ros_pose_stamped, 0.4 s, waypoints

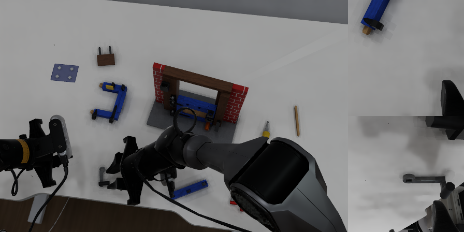R 190 142 55, -16 62 -76, -97 -24 1, 29. L 234 263 65, 35 -35 -87, -89 -40 -20, 19. Camera 5 -17 886, 39 5 -92, 13 -99 0
right_pose: {position: {x: 0.1904, y: 0.1424, z: 0.0549}, orientation: {x: -0.739, y: 0.580, z: 0.274, w: 0.207}}
right_gripper: {position: 0.0286}
left_pose: {position: {x: 0.2335, y: 0.2633, z: 0.0647}, orientation: {x: 0.796, y: -0.547, z: 0.254, w: 0.046}}
left_gripper: {position: 0.0189}

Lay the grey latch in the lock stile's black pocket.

right_pose: {position: {x: 0.1838, y: 0.1658, z: 0.0250}, orientation: {x: -0.738, y: 0.582, z: 0.269, w: 0.210}}
right_gripper: {position: 0.0292}
left_pose: {position: {x: 0.2336, y: 0.2632, z: 0.0646}, orientation: {x: 0.796, y: -0.547, z: 0.254, w: 0.046}}
left_gripper: {position: 0.0191}
